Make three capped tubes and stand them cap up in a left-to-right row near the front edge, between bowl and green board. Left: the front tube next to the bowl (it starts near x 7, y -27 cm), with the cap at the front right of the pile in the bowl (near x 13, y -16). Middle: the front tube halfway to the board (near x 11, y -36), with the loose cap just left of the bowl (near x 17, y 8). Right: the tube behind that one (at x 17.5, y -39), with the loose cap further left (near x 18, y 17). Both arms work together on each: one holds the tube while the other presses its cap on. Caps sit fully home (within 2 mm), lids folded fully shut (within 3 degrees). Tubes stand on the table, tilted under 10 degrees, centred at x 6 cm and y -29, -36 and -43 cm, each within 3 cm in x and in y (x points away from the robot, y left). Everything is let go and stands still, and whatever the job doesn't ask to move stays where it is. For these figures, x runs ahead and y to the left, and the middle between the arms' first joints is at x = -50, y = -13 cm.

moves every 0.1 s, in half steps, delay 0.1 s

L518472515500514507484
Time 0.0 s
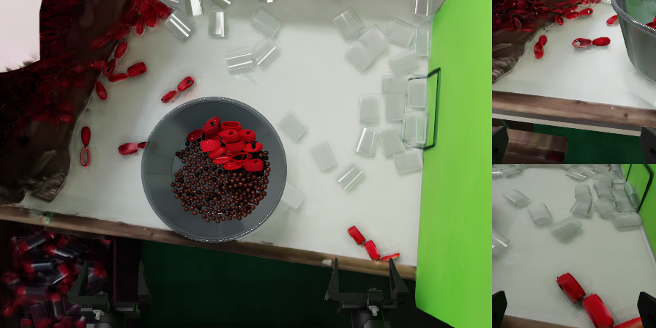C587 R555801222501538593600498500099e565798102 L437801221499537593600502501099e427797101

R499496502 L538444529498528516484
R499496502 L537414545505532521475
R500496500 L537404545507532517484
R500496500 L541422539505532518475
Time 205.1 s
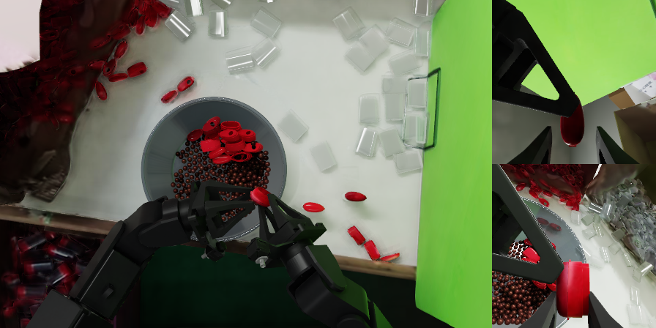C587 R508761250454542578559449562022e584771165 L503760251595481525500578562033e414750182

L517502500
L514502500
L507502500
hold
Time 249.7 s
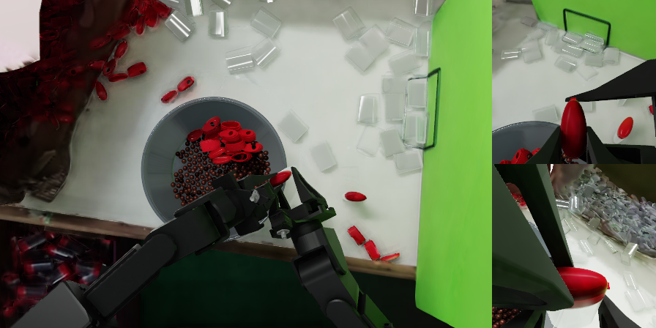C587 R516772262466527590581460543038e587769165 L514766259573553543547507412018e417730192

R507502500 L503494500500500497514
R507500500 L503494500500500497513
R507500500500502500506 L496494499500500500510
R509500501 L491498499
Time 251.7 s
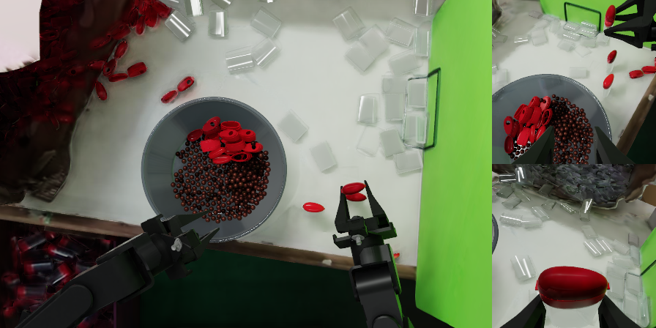C587 R548777257486530594594475522038e599772149 L486755241574552543547507412029e388727174

R549522486496514509500 L441490473
R544528487495514511500 L463496491
R558534487496518512500 L488498496
R556546486496518512500 L495500497
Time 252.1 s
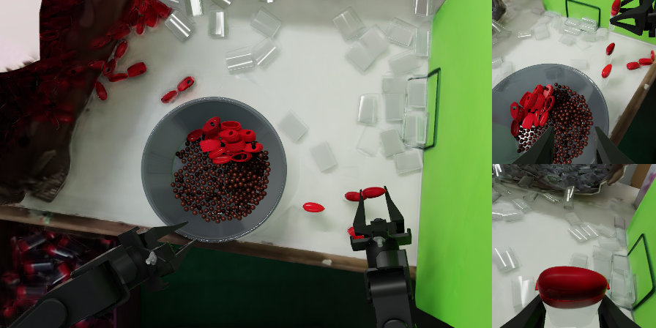C587 R557781255493531595598482512038e600775144 L478754237573552544547508412029e381726169

R551560487492518511500 L494500498
R541564490491518513500 L493502500
R535564493494518513500 L493500500
R523568492493516510500 L493502500
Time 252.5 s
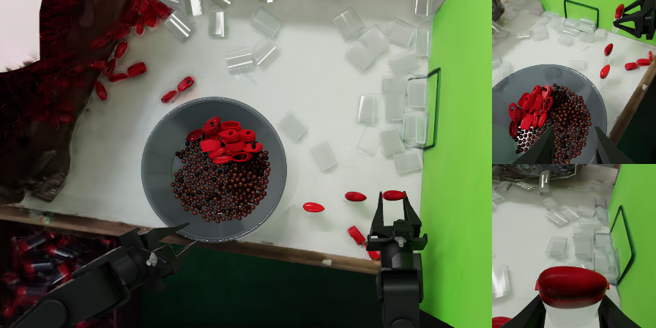C587 R567790253503533595599490501038e599777139 L478753237574552544547507412029e381726169

R519566491491514509500 L493502500
R512554494494510508500 L493502500
R508542496495508507500 L492502501
R506538495497508505500 L492502501
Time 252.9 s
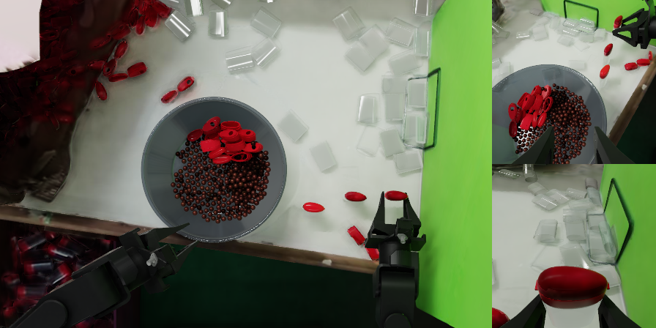C587 R570799253508535593600494493038e595781138 L478753237574552543547507412029e381726169

R505534493497506505500 L492502501
R503532492495506504500 L492502501
R505528493497506505500 L492502501
R502526494498504503500 L492502501
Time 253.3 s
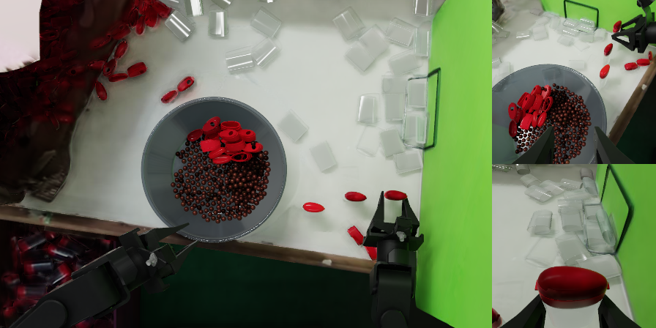C587 R570803253511536593599496490038e593782138 L478753237574552544547507412029e381726169

R502528494497504505500 L497502500
R503528492497504505500
R502522494
R501516491
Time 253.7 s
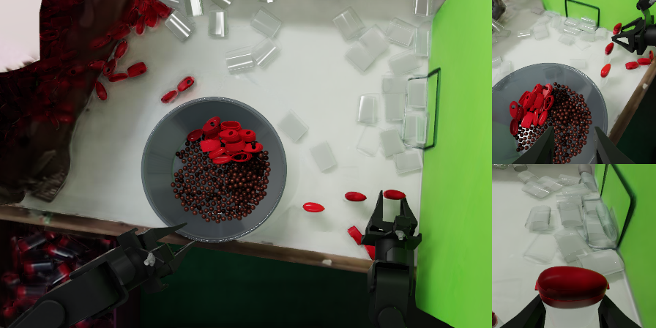C587 R570806253512537592599497489038e591783138 L478754237573552544547507412029e381726168

R503512492
R500510493
R502508494
R502508494
R502508494
R502508494
R502508494
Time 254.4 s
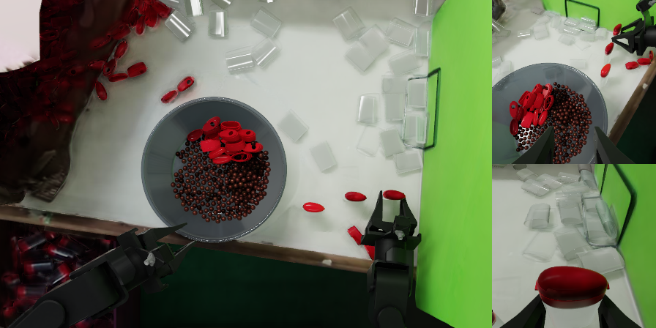C587 R570806253512537592599498488038e591783138 L478754237573552544547507412029e381726168

R499508494
R498504496
hold
hold
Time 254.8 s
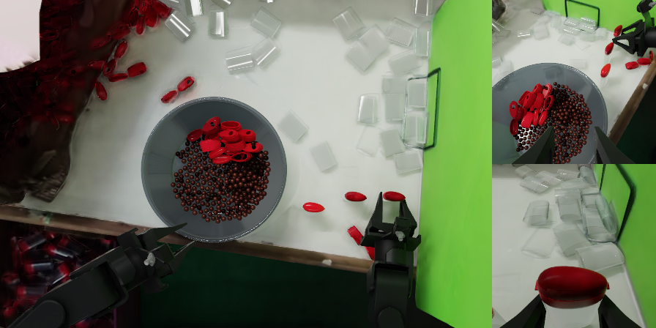C587 R570807253512538592599498488038e591783137 L478754237573552544547507412029e381726168

hold
R498506499
R498512499
R498514499
R500516500
R498516499
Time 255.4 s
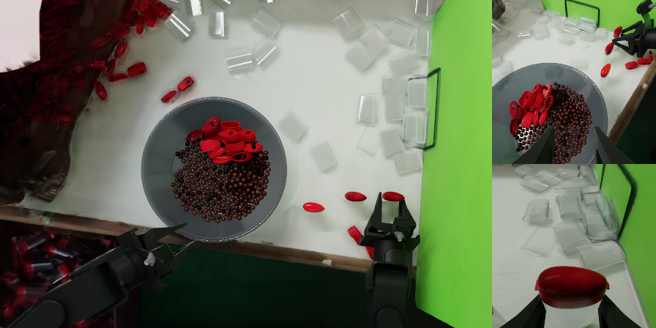C587 R570809253512537592599498487038e590784137 L478754237573552544547507412029e381726168

R497518498
R497518498
R497518498
R498516499
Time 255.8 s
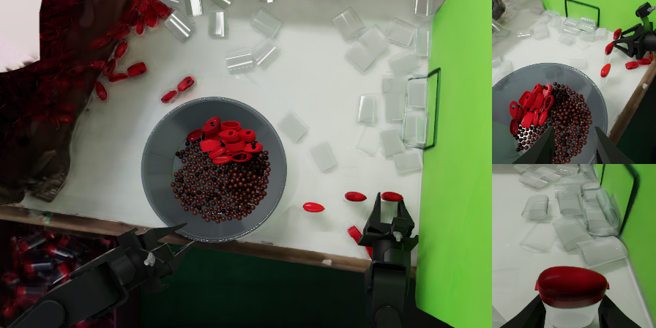C587 R570810253512537592599499487038e590784137 L478754237573552544547507412029e381726168

R498516499
R498514499
R500514497
R500500500500500500500
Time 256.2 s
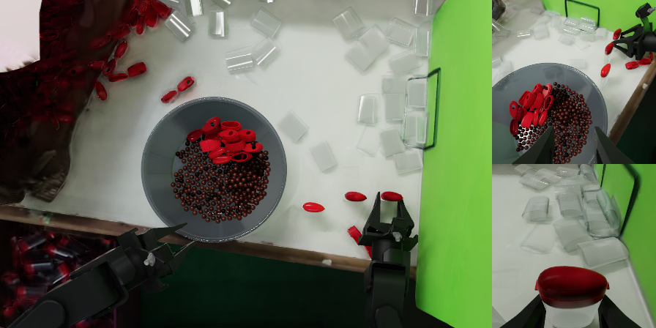C587 R570810253512536592599499487038e589784137 L478754237573552544547507412029e381726168

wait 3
R500500500500500500516
R500500500500500500515
R500500500500500500509
hold
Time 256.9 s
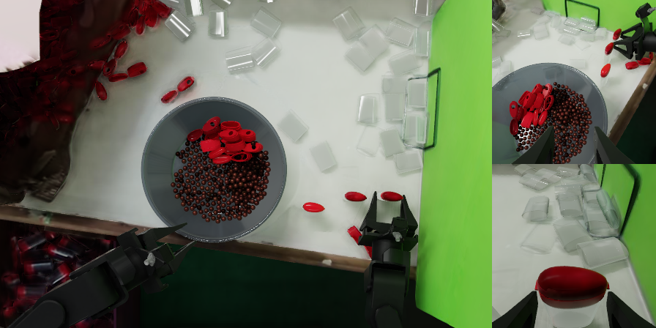C587 R570810253512536592599499487052e589784137 L478754237573552544547507412029e381726168

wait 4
R500490483
R503478465
R495464455
R497450459503498495500
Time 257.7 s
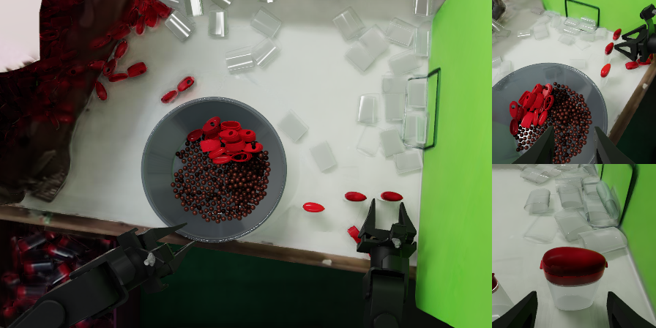C587 R569810248512538591599500487052e590785134 L478754237573552544547507412029e381726168

R484438464505498496500
R473436466504496498500
R464430467506494499500
R466422469507496497500
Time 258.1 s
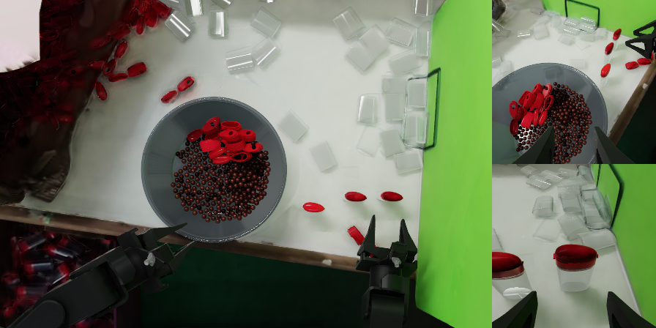C587 R567801241514539591599499486052e592785129 L478754237573552544547507412029e381726168

R459418471504496498500
R454414475506494499500
R468438487507494500500
R484466498506496499500
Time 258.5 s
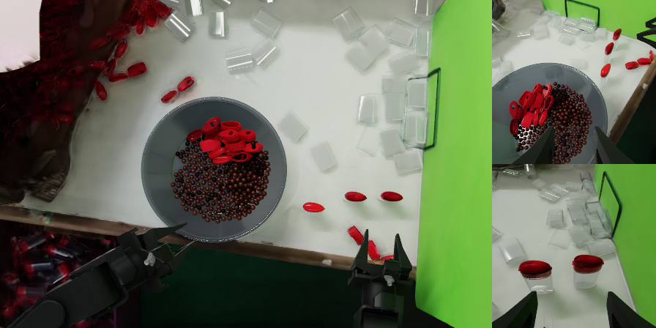C587 R561789235513538591599499486052e593785128 L478754237573552544547507412029e381726168

R496486502
R497488505
R497488505
R497488505
R497488505
R497488505
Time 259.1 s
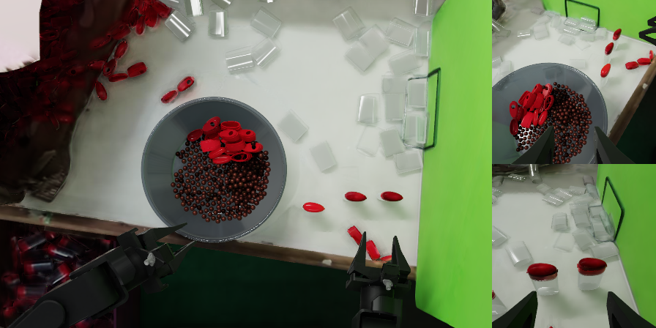C587 R560787234513538592599499487052e593785128 L478754237573552544547507412029e381726168

R499490504
R500494503
R499496502
hold
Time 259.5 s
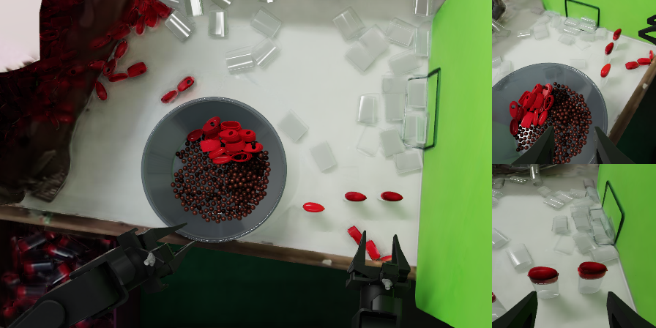C587 R560786235513537592599498487052e593785129 L478754237573552544547507412029e381726168

hold
hold
hold
hold
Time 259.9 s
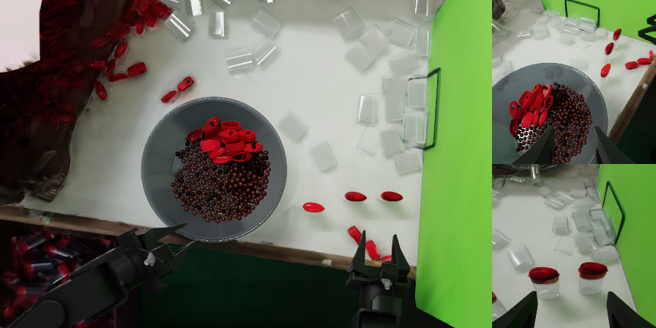C587 R560786235513537592599498487052e593785129 L478754237573552544547507412029e381726168

hold
hold
hold
hold
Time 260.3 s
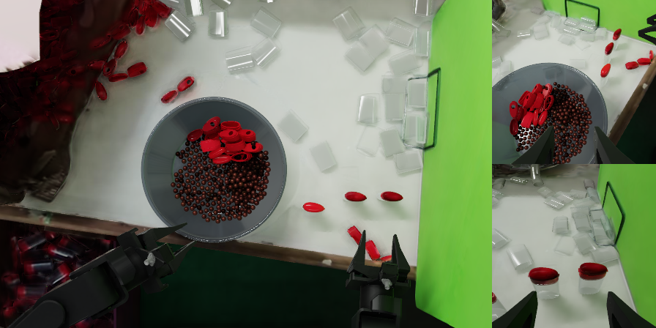C587 R560786235513537592599498487052e593785129 L478754237573552544547507412029e381726168

hold
hold
hold
hold
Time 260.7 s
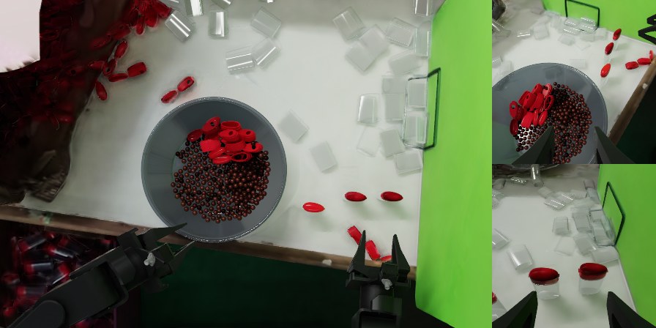C587 R560786235513537592599498487052e593785129 L478754237573552544547507412029e381726168

done
